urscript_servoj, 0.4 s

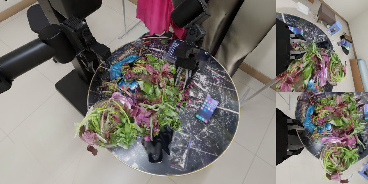R joints -12 -55 65 -145 -111 15 -90, 176 -117 161, 18 2 -98, 2 -100 -2, 57. L joints -35 33 -50 -97 -3 36 -47, 509 59 172, 29 -57 -77, -96 -15 -25, 32. Camera 616 -342 829, -29 34 -89, 74 67 1
servoj([-0.2124, -0.9631, 1.1350, -2.5263, -1.9305, 0.2554, -1.5699]) # right
rq_move(119) # right
servoj([-0.6061, 0.5809, -0.8696, -1.6953, -0.0448, 0.6345, -0.8284]) # left
rq_move(179) # left

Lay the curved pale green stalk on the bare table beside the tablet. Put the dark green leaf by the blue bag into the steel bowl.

servoj([-0.4238, -0.8877, 1.4487, -2.4382, -2.0234, 0.0770, -1.5682]) # right
rq_move(122) # right
servoj([-0.7673, 0.5085, -1.0320, -1.5619, -0.1262, 0.4623, -1.0024]) # left
rq_move(181) # left
